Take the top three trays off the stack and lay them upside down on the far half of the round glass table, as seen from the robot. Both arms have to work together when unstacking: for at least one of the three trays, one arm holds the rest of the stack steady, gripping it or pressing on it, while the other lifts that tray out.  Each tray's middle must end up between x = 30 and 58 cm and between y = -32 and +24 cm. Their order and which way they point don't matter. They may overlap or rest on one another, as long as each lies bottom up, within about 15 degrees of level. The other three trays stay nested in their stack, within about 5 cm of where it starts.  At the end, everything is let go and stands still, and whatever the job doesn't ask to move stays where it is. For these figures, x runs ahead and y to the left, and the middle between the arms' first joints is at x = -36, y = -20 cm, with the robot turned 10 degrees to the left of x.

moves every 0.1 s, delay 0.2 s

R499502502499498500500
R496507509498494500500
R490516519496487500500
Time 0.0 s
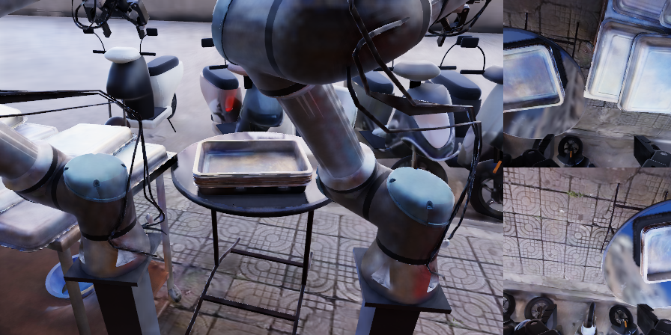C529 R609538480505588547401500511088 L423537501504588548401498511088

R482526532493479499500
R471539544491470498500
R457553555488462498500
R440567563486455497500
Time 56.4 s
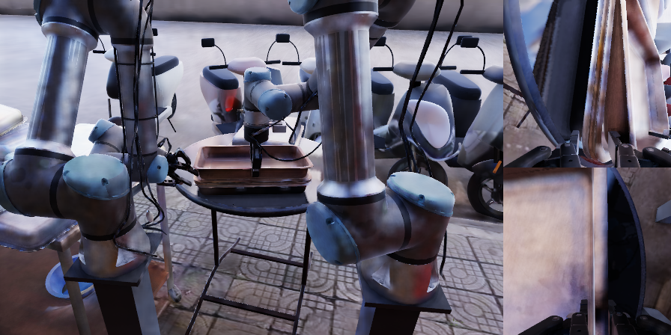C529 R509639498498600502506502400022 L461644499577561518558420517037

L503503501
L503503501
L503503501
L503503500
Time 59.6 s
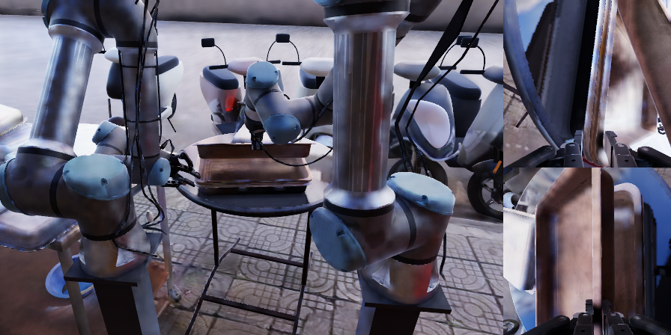C529 R509616502496584554504554416011 L462646499577561518558421518029

R500498502
R500498501
hold
hold
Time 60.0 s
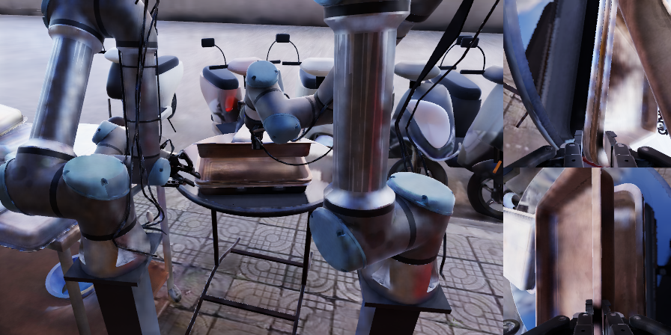C529 R509616502496584554504554416011 L462646499577561518558421518029

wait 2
R500498503500501501490
R501492509500504502490
R503483519499508504490
R506471530498513507490
R509458541496518510490
R514444549495523513490
R519430554495527515490
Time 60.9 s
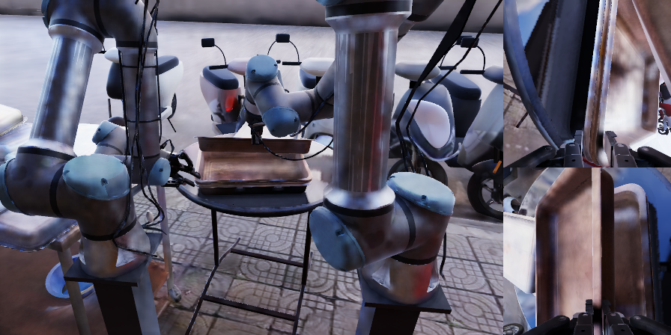C529 R509611507496584553496553416011 L462646499577561518558421518029

R526417556494531516490
R532405553494534517490
R538396547494536518490
R543390539494537518490
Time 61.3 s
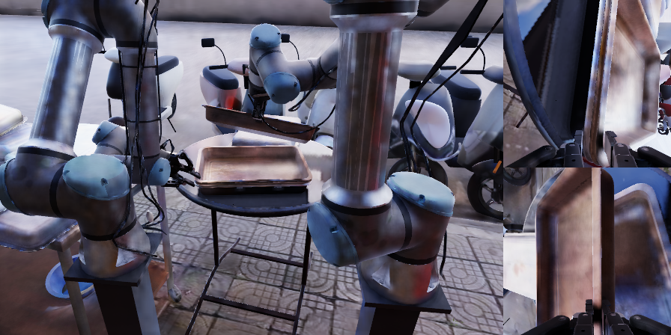C529 R513597519497586551474548416011 L462646499577561518558421518029

R546387529495537518490
R547388518495536518490
R546393508495534517490
R543401500496531515490
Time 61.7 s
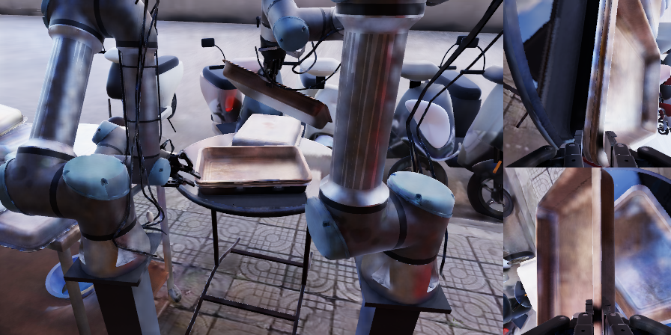C529 R524567530499589546440537429011 L462646499577561518558421518029

R538413494496527513490
R532429491497522511490
R523448492498516508490
R515467494499510505490
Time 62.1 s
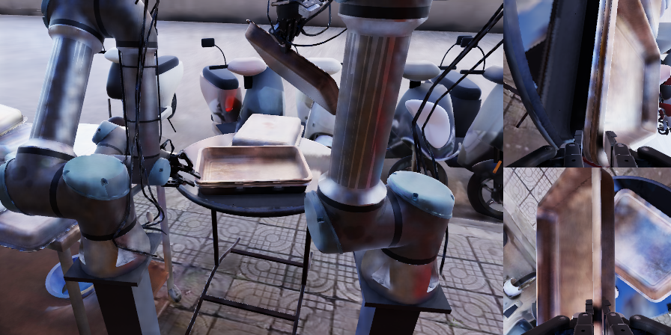C529 R533547530500590543422527444011 L462646499577561518558421518029

R509481496499506503490
R505491498500503501490
R503496499
R502498500
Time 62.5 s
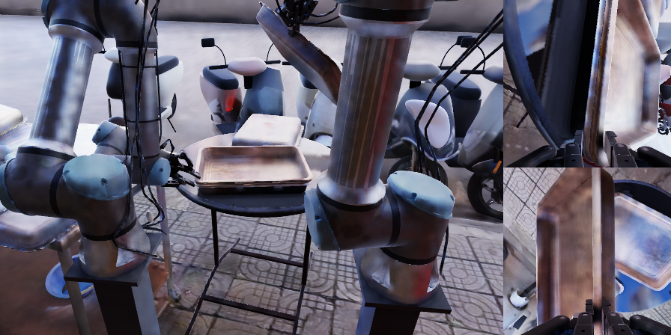C529 R537537529500591542415522452011 L462646499577561518558421518029

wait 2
R499501504499501502490
R495504513498501505490
R488509527497502509490
R480517544494503515490
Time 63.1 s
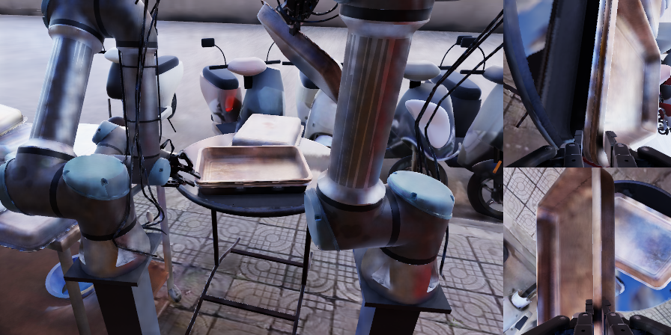C529 R537536529500591542415522453011 L462646499577561518558421518029

R472523562492505521490
R466531579490506527490
R463537594488508533490
R463544606486509538490
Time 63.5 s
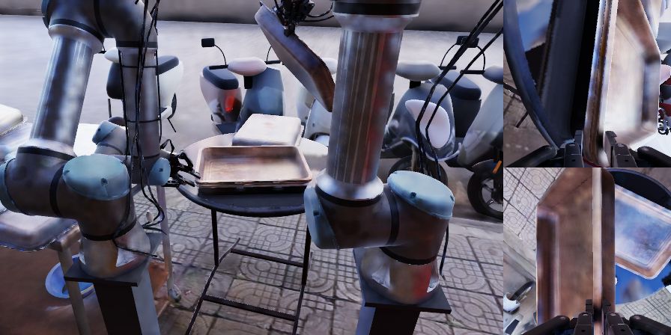C529 R533539538490592539412510454011 L462646499577561518558421518029

R465550615484511542490
R475540590487509533490
R480544593485510535490
R486548596484510537490
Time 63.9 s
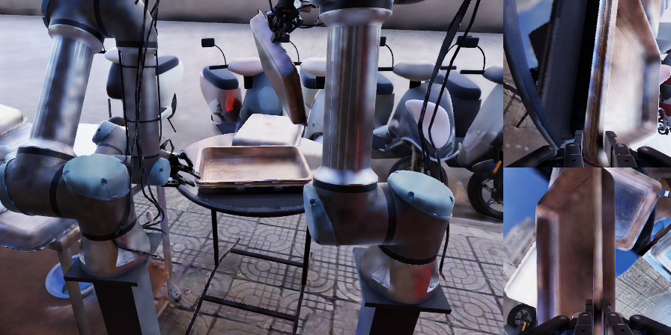C529 R522550565462588529411474463011 L462646499577561518558421518029

R491555604482512542490
R499560608481513545490
R508563606480513547490
R517563599480513546490
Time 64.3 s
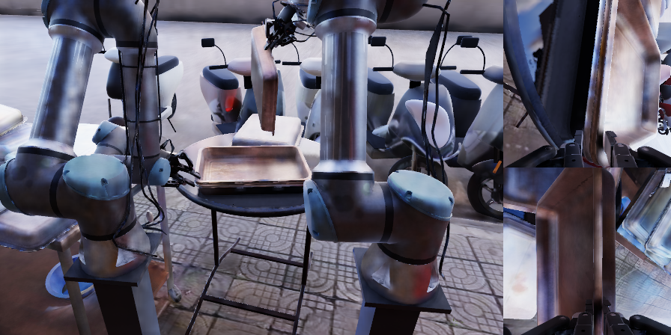C529 R519559585442578524419448473011 L462646499577561518558421518029

R525562589481512544490
R531559577482511541490
R534554564484510538490
R534547551487509533490
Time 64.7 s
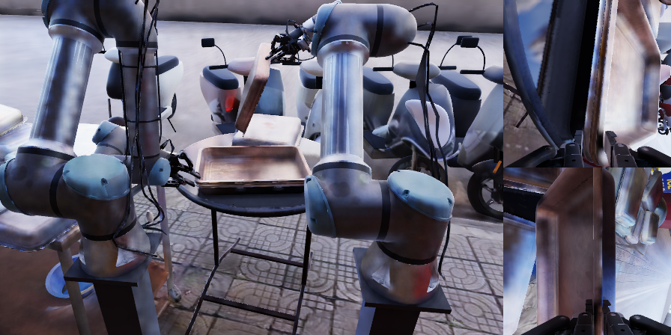C529 R522576612417552520446416494011 L462646499577561518558421518029

R531539539489507527490
R525529527492505520490
R517519517495503513490
R510512509497502507490
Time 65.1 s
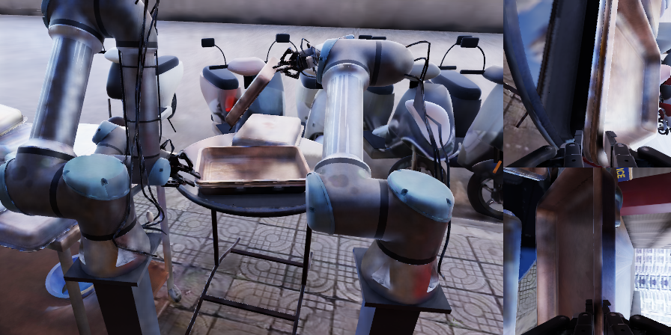C529 R530586624407531522470405507011 L462646499577561518558421518029

R506507505498501504490
R503504502
R502503501
R501502501
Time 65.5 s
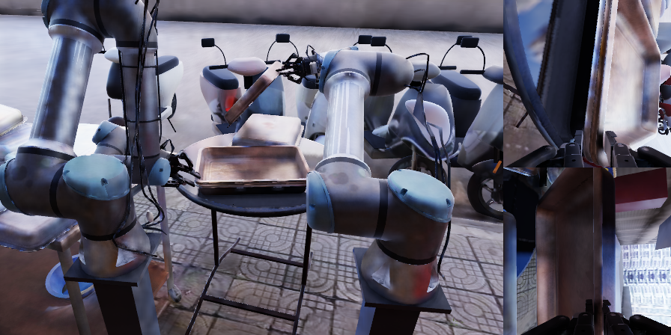C529 R532589626406526522475404510011 L462646499577561518558421518029

R501502500
R501502500
R501502500
R501502500
R501502500
R501502500
R501502500
R500502500
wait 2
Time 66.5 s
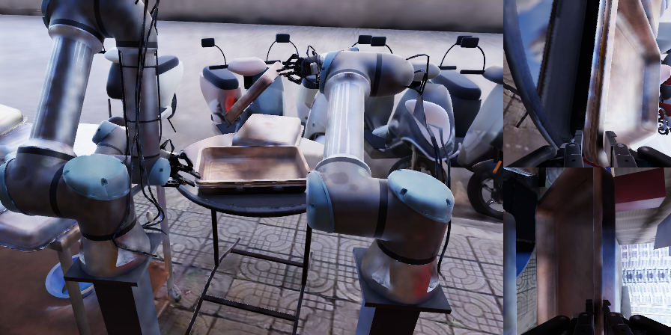C529 R532589627406526522476403510011 L462646499577561518558421518029

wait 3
R500506500 L500500500500500500515
R501512500 L500500500500500500515
R501517500 L500500500500500500515
R502521500 L498499500500500500515
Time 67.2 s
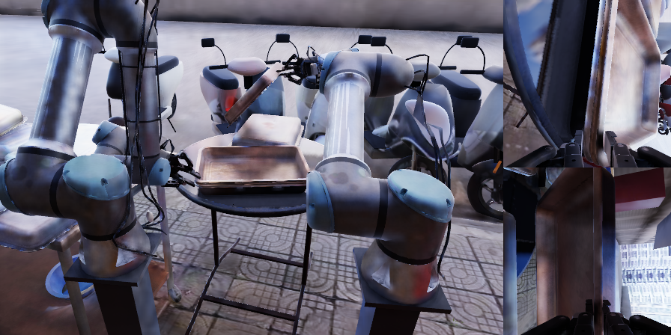C529 R532590627406525522476403510011 L462646499577561518558421518029

R502523500 L496497499500500500514
R503524499 L494496499
R503524499 L491492498
R503524499 L489489497
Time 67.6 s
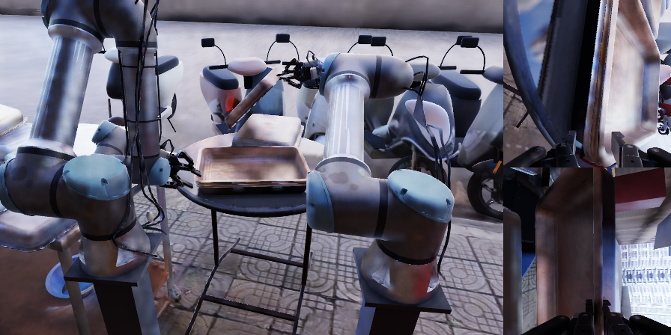C529 R532594627406525522476403510011 L462646499577561518558421518044

R503524500 L487487497
R503525500 L487485497
R503525500 L488483497
R503525499 L489482497
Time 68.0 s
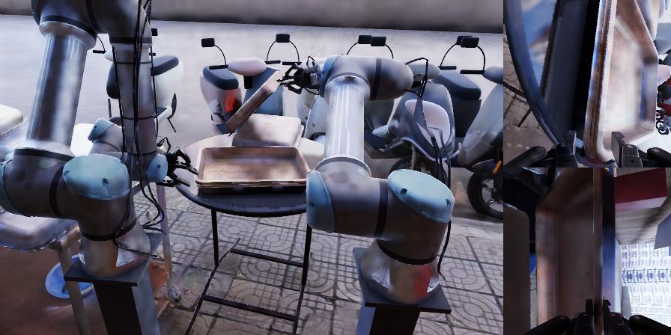C529 R533600626406525522476403510011 L460643499577561518558421518044

R505524499 L491480497
R506523498 L492479497
R508523498 L494477498
R510522497 L495476498
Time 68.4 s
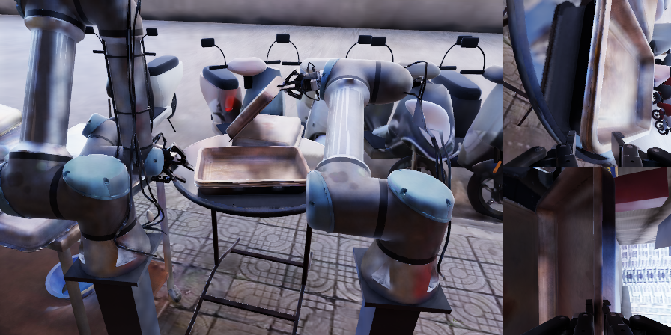C529 R534606626406525522476403510011 L457639498577561518558421518044

R512521497 L497475499
R513521496 L498475499
R515521496 L498476499
R516522495 L499476499
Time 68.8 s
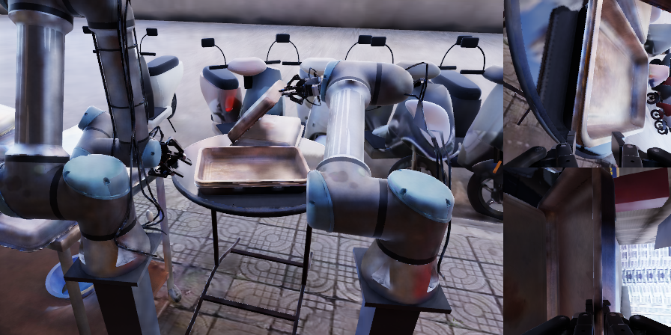C529 R536611626406525522477403510011 L456634498577561518558421518044

R516521495 L499476499
R516521495 L500476499
R516521495 L500476499
R515521495 L500476500
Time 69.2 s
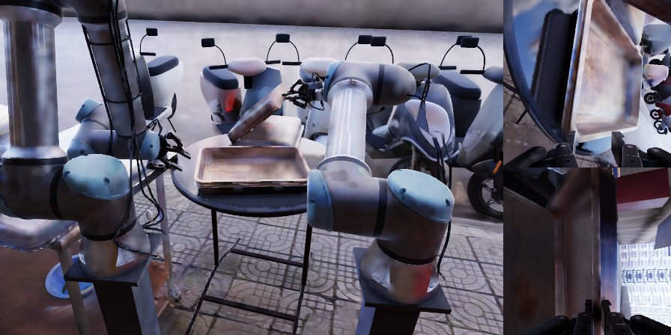C529 R539615625406525523477403510012 L455628498577561518558421518044

R515522495500500500490 L500478500
R515522495 L500480500
R515522495500500501490 L500482500
R514523495 L500487500
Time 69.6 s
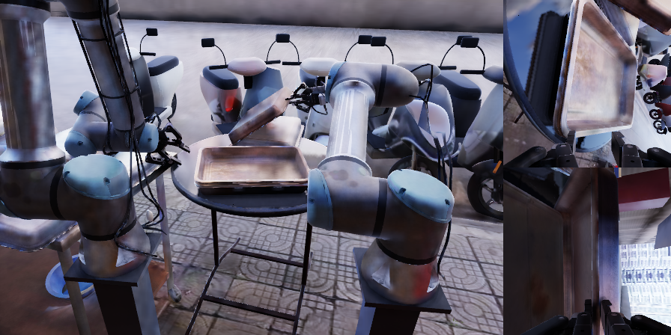C529 R543620624406525523477403510014 L455622497577561518558421518044

R514523495 L500491500
R513523495 L500495500
R513523495500500501490 L500497500
R512523495
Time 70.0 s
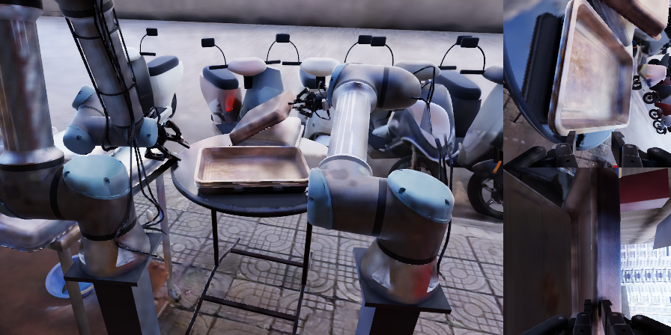C529 R546624623406524523478403509014 L455619497577561518558421518044

R512523495
R512524495
R511524496500500501490
R511524496
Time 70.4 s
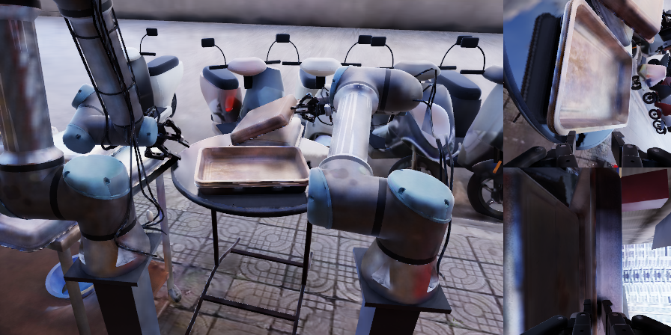C529 R549629622405523523478403509015 L455619497577561518558421518044

R510524496
R510523496
R510523497
R508523497500500498525
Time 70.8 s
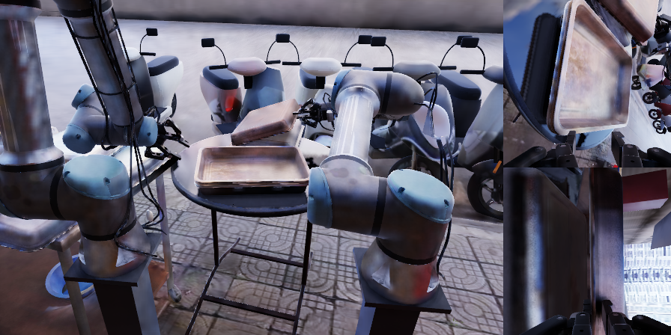C529 R552635621405522523479403509016 L455619497577561518558421518044

R507523497499500496525
R506524498498500494525
R505525498498500492525
R505526498497499491518
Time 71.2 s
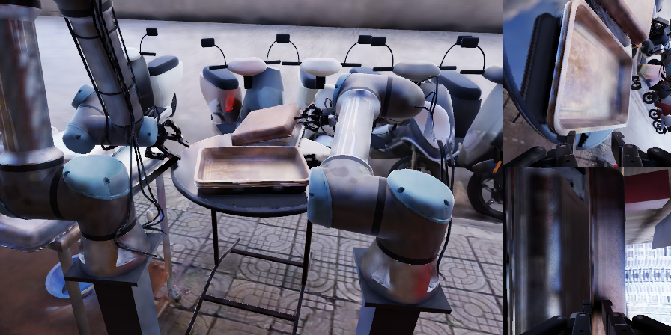C529 R554640620406523523478403509019 L455619497577561518558421518044

R505526497497499488500
R505526497496499485500
R504522498496499485500
R505520498495499481500
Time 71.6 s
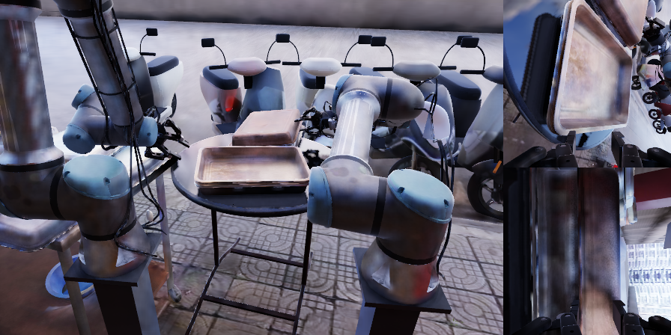C529 R555646619407531522471405511041 L455619497577561518558421518044

R507517497494499477500
R509513497493499473500
R511510497493499470500
R511504498492499468500
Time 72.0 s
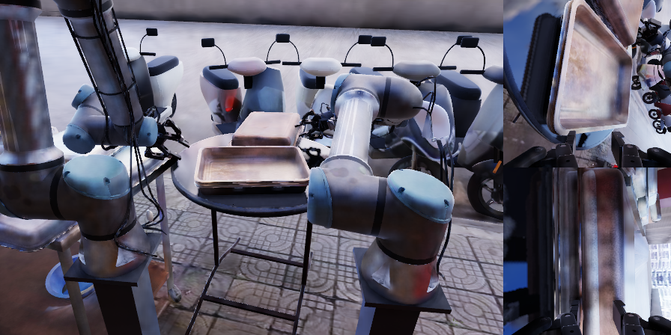C529 R556652619413545520457411515041 L455619497577561518558421518044

R511499498492499467500
R510491499492499466500
R509484499492499466500
R507481494493499468512
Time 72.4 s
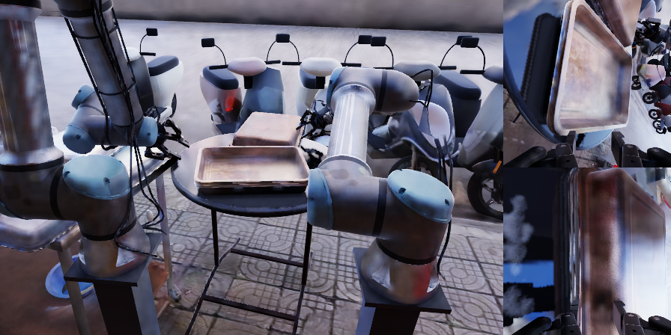C529 R559654618430570514433429520041 L455619497577561518558421518044

R504480490493499471512
R503480487494499474512
R501481485494499477512
R501482485495499479500
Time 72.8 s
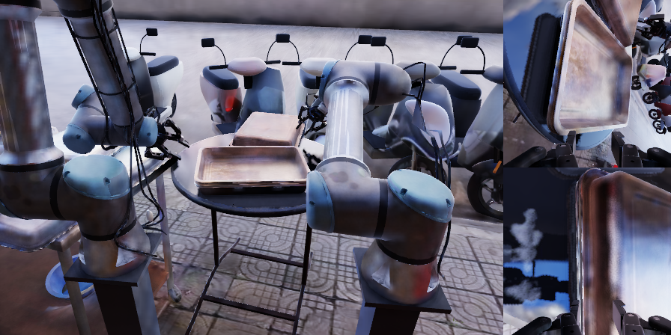C529 R560651616450586509417450524050 L455619497577561518558421518044

R500484485495499480500
R500486486496499482500
R499487487496499485500
R499488488497499488500
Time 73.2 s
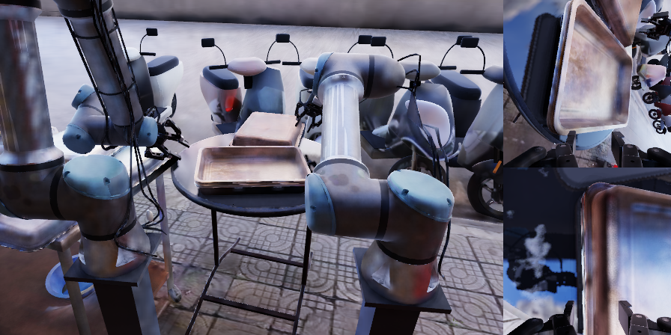C529 R561647613466594505409466525053 L455619497577561518558421518044

R499488489497499490500
R499489490498499491500
R498490491498499492500
R498491492498499493500
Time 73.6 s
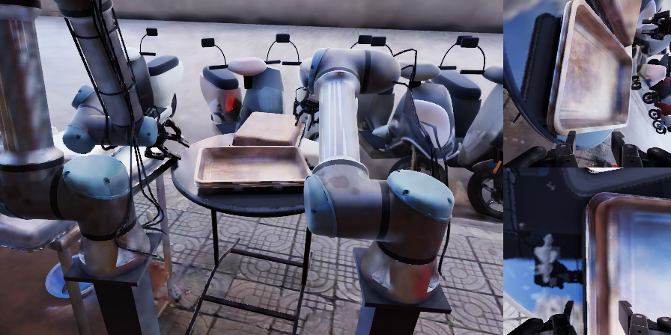C529 R561645611474597502406475525053 L455619497577561518558421518044

R498492493499500494500
R498493494499500496500
R499493495
R499493495
